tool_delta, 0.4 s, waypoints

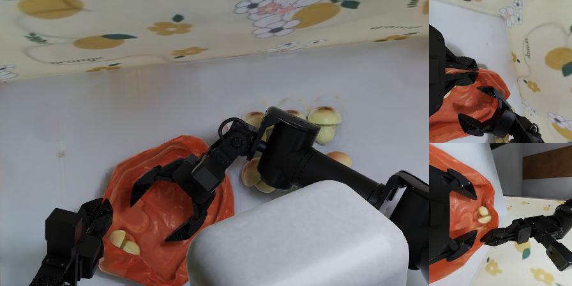R -131 1041 79, -70 39 -60, -70 -23 67, 89. L -212 1019 118, 18 69 70, 97 0 -25, 1. Camera 1105, 0 97 23, 100 0 0

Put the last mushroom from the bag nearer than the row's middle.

R491497589502501498499 L500500500500500500499
